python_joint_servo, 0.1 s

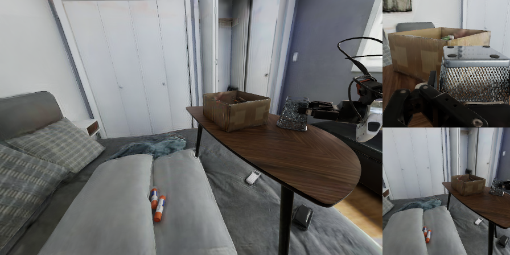R joints -7 14 -34 -143 105 86 27, 529 -112 78, 78 62 0, 62 -78 0, 84. Camera 130 441 257, 87 -27 -41, -31 -95 -4
arm.servo_j([-0.121, 0.242, -0.591, -2.491, 1.827, 1.508, 0.472])
arm.gripper.move(0.084)

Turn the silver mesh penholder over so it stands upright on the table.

arm.servo_j([-0.115, 0.228, -0.590, -2.493, 1.835, 1.525, 0.480])
arm.gripper.move(0.050)
